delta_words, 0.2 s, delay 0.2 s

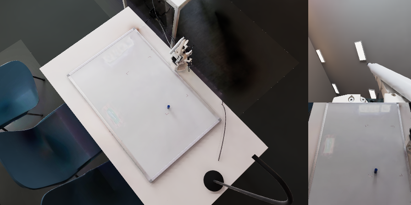R 175 1005 653, 30 -91 29, -50 -41 -76, 106. Camera 1315, 0 96 27, 100 0 0

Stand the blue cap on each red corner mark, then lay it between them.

R left 16 up 11 near 13 tipaway 4 ccw 3 tipright 3 close 5
